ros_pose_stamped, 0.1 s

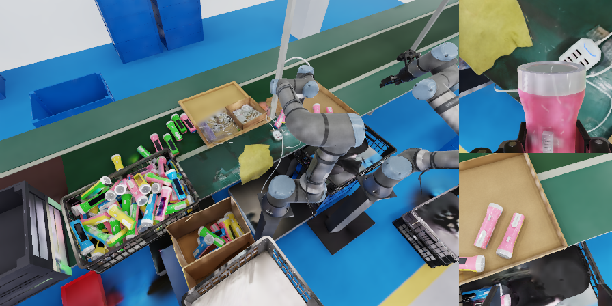R 378 -367 415, 47 -1 -88, 1 -100 2, 87. L 413 115 198, -19 12 -98, 82 -52 -22, 43. Camera -461 643 1186, 58 -11 -81, -18 -98 0
right_pose: {position: {x: 0.3780, y: -0.3674, z: 0.4147}, orientation: {x: 0.970, y: 0.007, z: 0.244, w: 0.007}}
right_gripper: {position: 0.0872}
left_pose: {position: {x: 0.4127, y: 0.1151, z: 0.1979}, orientation: {x: -0.871, y: -0.478, z: 0.055, w: 0.097}}
left_gripper: {position: 0.0432}

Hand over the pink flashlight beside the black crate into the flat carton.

right_pose: {position: {x: 0.3862, y: -0.3574, z: 0.4087}, orientation: {x: 0.969, y: 0.019, z: 0.248, w: 0.003}}
right_gripper: {position: 0.0873}
left_pose: {position: {x: 0.4123, y: 0.1148, z: 0.1976}, orientation: {x: -0.871, y: -0.478, z: 0.056, w: 0.096}}
left_gripper: {position: 0.0032}
